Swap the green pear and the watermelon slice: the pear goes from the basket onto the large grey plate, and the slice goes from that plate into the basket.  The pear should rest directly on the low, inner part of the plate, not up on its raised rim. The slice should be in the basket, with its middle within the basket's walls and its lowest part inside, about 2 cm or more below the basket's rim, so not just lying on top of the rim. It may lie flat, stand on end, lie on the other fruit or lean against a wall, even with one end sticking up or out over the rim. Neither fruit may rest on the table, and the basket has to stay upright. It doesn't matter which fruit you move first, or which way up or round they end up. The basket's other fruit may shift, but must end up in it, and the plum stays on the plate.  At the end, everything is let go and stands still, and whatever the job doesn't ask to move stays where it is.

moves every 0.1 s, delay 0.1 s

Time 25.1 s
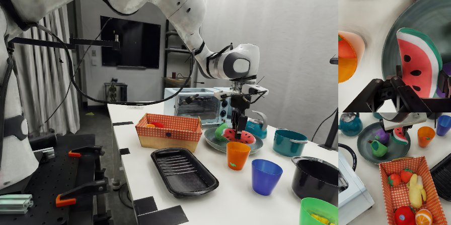C516 R575569413500600494513506599051e475454373

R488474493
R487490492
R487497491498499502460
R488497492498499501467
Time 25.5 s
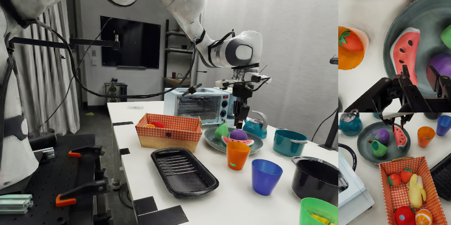C516 R575561414500600495512505599030e473450372

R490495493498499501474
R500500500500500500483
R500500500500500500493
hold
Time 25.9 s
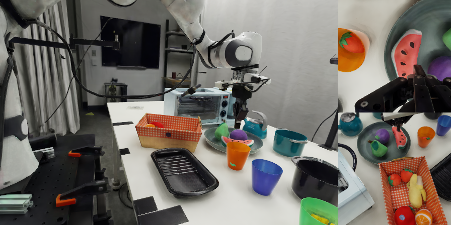C516 R575562413499600495512506599000e473450372

hold
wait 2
R499504500496497501540
R499508500492495503540
R498511499489494504540
